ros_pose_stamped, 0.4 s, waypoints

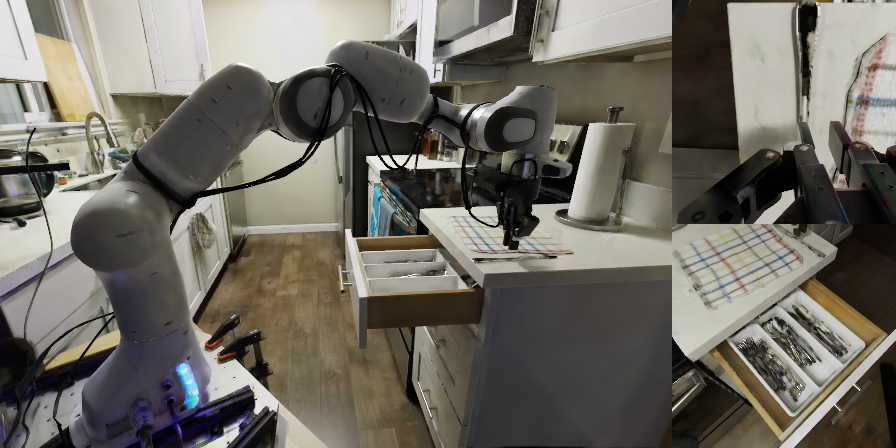R 676 -372 44, 1 0 -100, 69 72 1, 18. Camera -127 -564 367, 68 65 -35, 69 -73 -2
pose: {position: {x: 0.6765, y: -0.3720, z: 0.0440}, orientation: {x: 0.372, y: 0.928, z: 0.003, w: 0.005}}
gripper: {position: 0.0182}

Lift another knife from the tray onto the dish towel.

pose: {position: {x: 0.6141, y: -0.2083, z: 0.0507}, orientation: {x: 0.381, y: 0.925, z: 0.004, w: -0.001}}
gripper: {position: 0.0186}
